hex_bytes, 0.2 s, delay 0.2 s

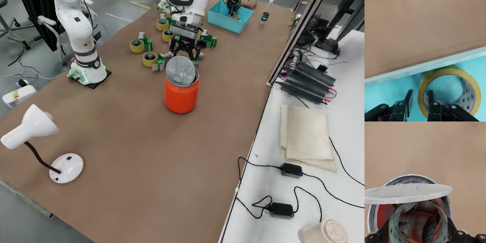R 34 613 783, -20 88 -42, -91 -1 42, 80. L 478 813 1761, 0 100 1, 69 0 -72, 28. Camera 863, 5 81 58, 100 -6 0

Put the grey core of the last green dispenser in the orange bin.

7FD8058078008008004F6809804809800800800B6E
